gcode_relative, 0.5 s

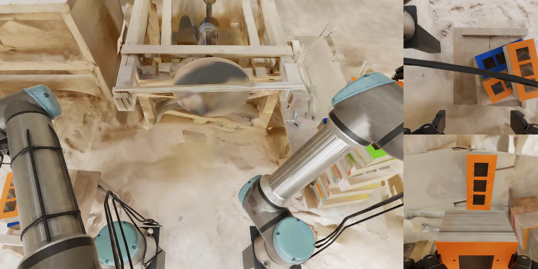R 477 -672 293, 7 49 -87, -99 15 1, 78. L 229 533 282, 0 0 -100, 6 100 0, 87. Camera -106 14 937, 54 -1 -84, -1 -100 0

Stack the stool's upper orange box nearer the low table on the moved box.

T1 G91 G1 X-17.5 Y-12.1 Z-99.4 A0.0 B-0.2 C0.1 S60.2
T2 G91 G1 X-32.5 Y79.5 Z-77.6 A0.0 B-0.1 C5.6 S87.6
